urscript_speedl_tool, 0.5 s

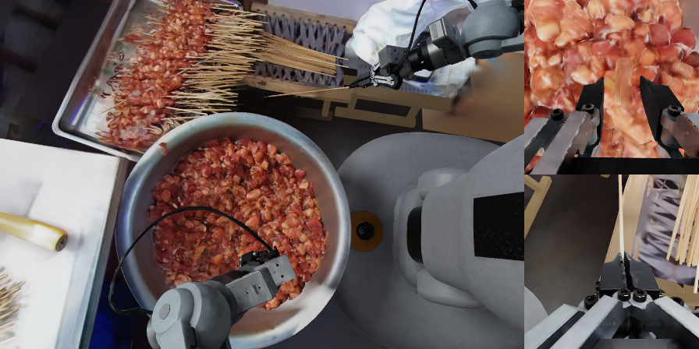R 226 784 372, -74 67 -7, -10 0 99, 2. L 39 729 -50, 43 88 20, 41 1 -91, 28. Camera 1076, 0 98 18, 100 0 0

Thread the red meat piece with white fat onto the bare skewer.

speedl(in_tool([0.084, 0.003, -0.030, -0.05, 0.21, -0.36]), a=5) # right
rq_move(255) # right
speedl(in_tool([0.004, 0.000, -0.008, -0.01, 0.00, 0.00]), a=5) # left
rq_move(201) # left
